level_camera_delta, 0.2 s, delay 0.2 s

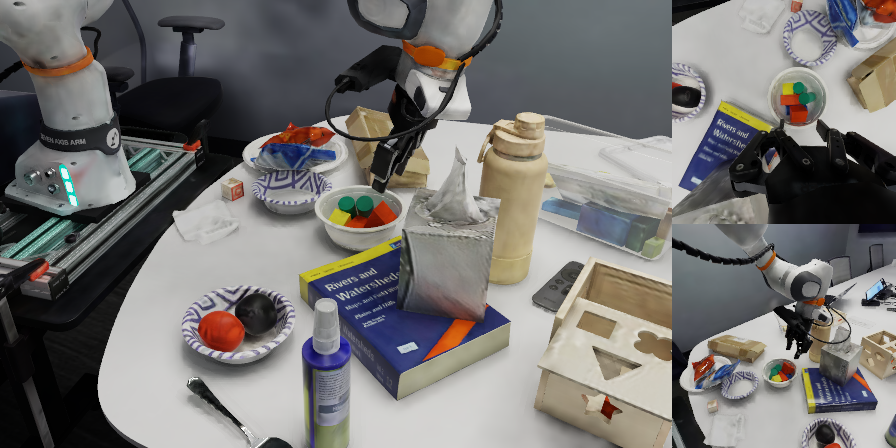R 82 441 868, -24 95 21, 52 -5 85, 60. Camera 577, 0 52 86, 100 0 0

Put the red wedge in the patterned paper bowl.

R512505505498499505500
